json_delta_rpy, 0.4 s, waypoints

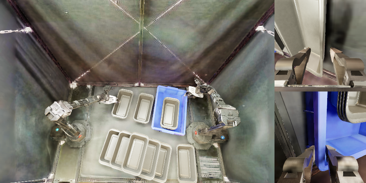R 306 -383 82, 14 48 -86, 14 85 50, 18. L 259 187 46, 27 -56 -79, 21 83 -52, 41. Camera -237 15 1239, 44 0 -90, 2 -100 1

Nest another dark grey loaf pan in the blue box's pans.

{"right": {"position": {"x": 0.4, "y": 0.4, "z": 0.3}, "rotation": {"roll": -0.4, "pitch": -0.2, "yaw": 0.0}, "grip": 0.00}, "left": {"position": {"x": -1.8, "y": -1.8, "z": -4.7}, "rotation": {"roll": 0.4, "pitch": 0.7, "yaw": -0.6}, "grip": 0.73}}
